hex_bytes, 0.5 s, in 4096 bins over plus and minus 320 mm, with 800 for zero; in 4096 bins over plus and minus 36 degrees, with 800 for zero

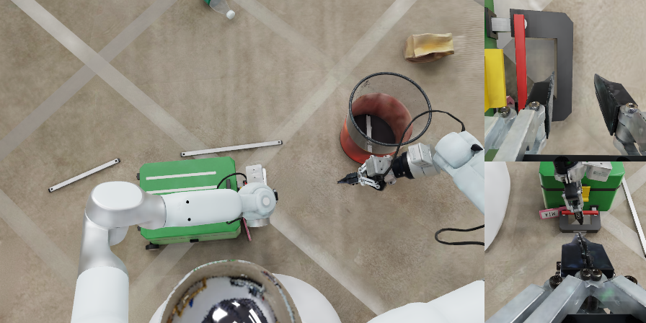R 258 1130 304, -80 59 -7, -9 0 100, 0. L 68 1344 317, 12 96 27, 99 -14 8, 35. Camera 1425, 0 95 30, 100 0 0

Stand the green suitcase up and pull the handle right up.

800800800800800800FFF7B07E292B7FF7FD7F8ADE
